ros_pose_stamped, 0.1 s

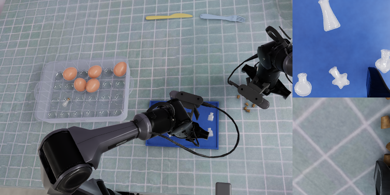R 338 -148 12, -2 0 -100, 65 76 -2, 7. L 206 78 39, 12 -3 -99, -32 -95 -1, 28. Camera -30 7 863, 38 21 -90, 6 -98 -21
right_pose: {position: {x: 0.3376, y: -0.1481, z: 0.0124}, orientation: {x: -0.347, y: -0.938, z: 0.004, w: 0.010}}
right_gripper: {position: 0.0074}
left_pose: {position: {x: 0.2063, y: 0.0779, z: 0.0385}, orientation: {x: 0.985, y: -0.162, z: 0.061, w: 0.004}}
left_gripper: {position: 0.0279}

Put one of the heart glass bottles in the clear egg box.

right_pose: {position: {x: 0.3376, y: -0.1481, z: 0.0125}, orientation: {x: -0.347, y: -0.938, z: 0.004, w: 0.010}}
right_gripper: {position: 0.0000}
left_pose: {position: {x: 0.2073, y: 0.0761, z: 0.0269}, orientation: {x: 0.986, y: -0.154, z: 0.060, w: 0.004}}
left_gripper: {position: 0.0289}
